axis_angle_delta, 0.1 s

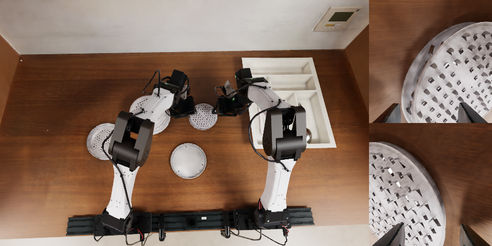R 424 -127 28, -2 52 -86, 0 -86 -52, 40. L 422 -11 32, 0 -48 -88, 2 -88 48, 42. Camera 35 45 931, 36 -3 -93, -3 -100 2

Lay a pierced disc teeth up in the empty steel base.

right position: -0.1 0.3 -0.3; rotation: -0.30 0.95 -0.13 0.6; gripper: 4.1
left position: -0.2 0.1 -0.6; rotation: 0.44 0.90 0.02 0.8; gripper: 4.2
